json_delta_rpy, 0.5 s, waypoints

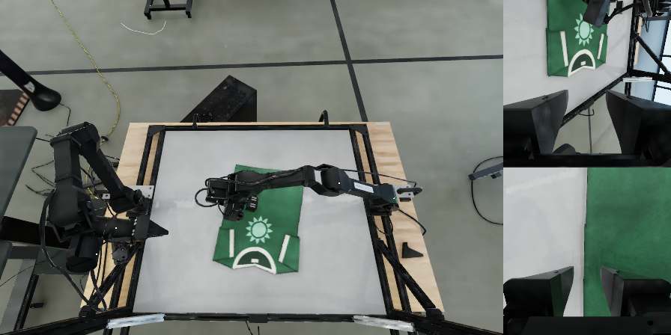R 14 113 27, 6 31 -95, -14 -94 -31, 28. L -134 276 230, 1 -79 -61, -4 -61 79, 38. Camera -248 7 915, 42 2 -91, 0 -100 -2

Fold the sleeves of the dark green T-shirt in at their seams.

{"right": {"position": {"x": 0.0, "y": -0.1, "z": -8.7}, "rotation": {"roll": -0.2, "pitch": 0.0, "yaw": 0.0}}, "left": {"position": {"x": 0.2, "y": -0.1, "z": 0.0}, "rotation": {"roll": -0.1, "pitch": 0.0, "yaw": 0.0}}}
